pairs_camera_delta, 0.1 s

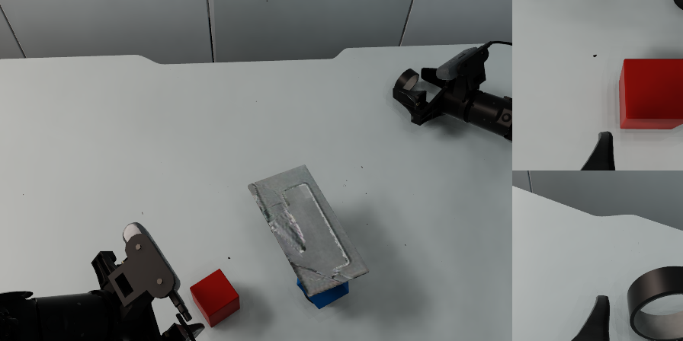R 293 -162 889, -60 -42 68, 78 -52 36, 74. L -99 167 591, 52 13 84, 58 67 -47, 72. Camera 667, 0 -57 -82

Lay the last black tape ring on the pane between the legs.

R: position x=-3 y=+1 z=+4 rotation rx=-1.0 ry=+0.4 rz=-0.4 grip=-1 | L: position x=+0 y=+0 z=+0 rotation rx=-0.1 ry=+0.0 rz=+0.0 grip=+1
